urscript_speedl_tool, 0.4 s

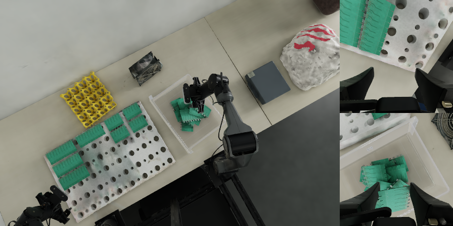R 101 982 217, -38 92 -11, -11 7 99, 58. L -468 983 -246, 1 100 -1, 78 -1 -63, 82. Camera 1111, 0 99 15, 100 0 0

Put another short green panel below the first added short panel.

speedl(in_tool([0.180, -0.069, 0.040, 0.04, -0.32, -0.29]), a=5) # right
rq_move(209) # right
speedl(in_tool([0.000, 0.000, 0.000, 0.00, 0.00, 0.00]), a=5) # left
rq_move(44) # left
